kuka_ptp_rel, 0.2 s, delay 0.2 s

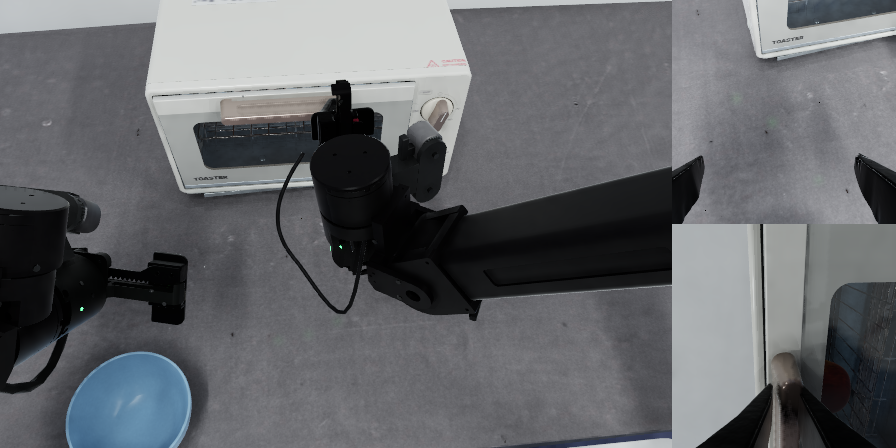R joints 53 106 57 40 50 96, 403 -6 183, 99 3 -13, -13 -1 -99, 15. L joints -25 49 38 -33 -8 -6, 259 210 148, 69 -18 -70, -25 -97 0, 91. Camera -38 38 605, 57 -6 -82, -11 -99 0

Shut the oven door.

R: PTP_REL {A1 0.02, A2 -0.01, A3 0.00, A4 -0.07, A5 -0.23, A6 -0.06}
R: GRIP(40.4)
L: GRIP(92.0)
